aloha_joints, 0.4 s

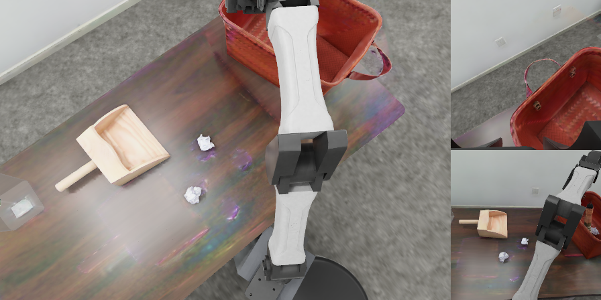R joints -52 131 137 -46 -17 5, 430 398 210, 40 68 -61, 72 -65 -25, 52. Camera 13 162 757, 21 13 -97, 55 -84 0
[-0.915, 2.283, 2.384, -0.795, -0.298, 0.085, 0.70]

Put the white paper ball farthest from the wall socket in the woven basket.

[-0.823, 2.088, 2.086, -0.798, -0.184, 0.045, 0.70]
